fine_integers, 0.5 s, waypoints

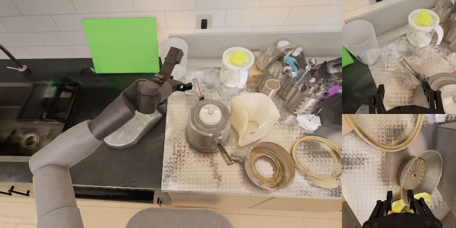R 343 -698 109, 57 -7 -82, 82 -10 57, 28. L 606 37 295, 72 -34 -60, -42 -91 0, 72. Camera 99 3 911, 50 9 -86, 5 -100 -7
34266,-69772,10867,19701,17476,5479,2774,60639,3724,29538,25880,-5653,12908,7188

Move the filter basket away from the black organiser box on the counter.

34919,-72388,10176,19942,16986,5440,2828,60634,3673,29604,25888,-5643,12910,7202
